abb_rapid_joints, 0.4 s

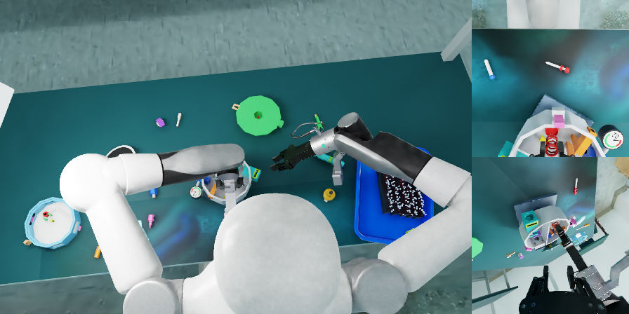R joints 110 61 -120 -104 -89 -38 -41, 368 -93 246, -5 75 -65, -83 34 45, 31. L joints -104 24 119 -104 1 -11 -64, 338 55 123, 0 -1 -100, -1 100 -1, 21. Camera 8 51 1260, 36 -2 -93, -9 -100 -1
T_ROB_R: MoveAbsJ [110.5,61.3,-119.5,-104.3,-89.1,-37.8,-41.0], vmax, fine, tool0;
T_ROB_R: g_MoveTo 31.3;
T_ROB_L: MoveAbsJ [-103.7,23.8,118.7,-103.9,0.5,-10.7,-64.3], vmax, fine, tool0;
T_ROB_L: g_MoveTo 20.7;

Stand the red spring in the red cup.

T_ROB_R: g_MoveTo 32.1;
T_ROB_L: MoveAbsJ [-104.7,21.5,122.9,-103.1,0.2,-10.1,-60.2], vmax, fine, tool0;
T_ROB_L: g_MoveTo 0.0;
